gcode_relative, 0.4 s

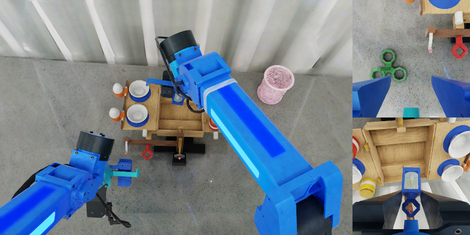R 508 -9 191, 43 12 -89, 5 99 15, 30. L 330 169 113, 38 0 -92, -4 -100 -1, 62. Camera 145 4 802, 42 0 -91, 1 -100 1

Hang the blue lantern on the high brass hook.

T1 G91 G1 X1.9 Y0.1 Z-0.1 A0.0 B0.0 C0.0 S0.0
T2 G91 G1 X0.0 Y0.0 Z0.0 A0.0 B0.0 C0.0 S61.8
